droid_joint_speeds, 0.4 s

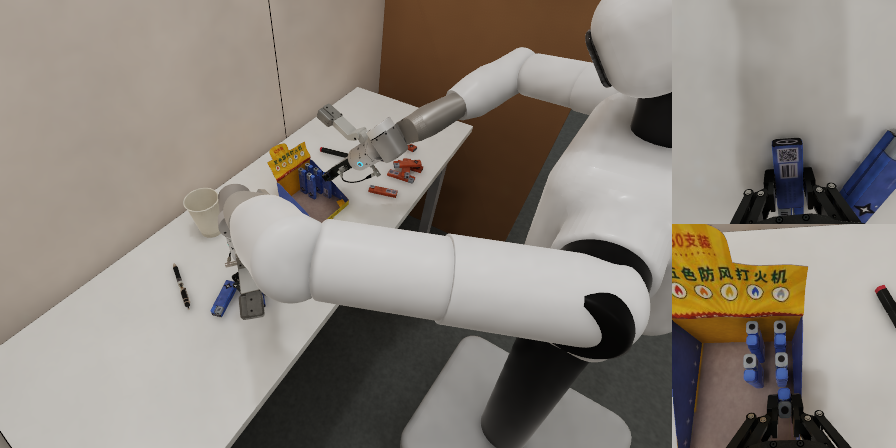R joints 83 21 -100 -82 121 7 -60, 588 -53 83, 67 0 -74, 0 -100 0, 12. L joints -101 31 131 -61 89 -57 18, 504 296 13, 0 1 -100, 58 81 1, 25. Camera 64 535 750, 44 -51 -74, -77 -64 -1

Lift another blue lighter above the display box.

[0.00, -0.01, 0.00, 0.01, 0.00, 0.01, 0.00, 0.66, -0.17, 0.08, -0.02, -0.15, -0.02, -0.11, -0.02, 1.00]
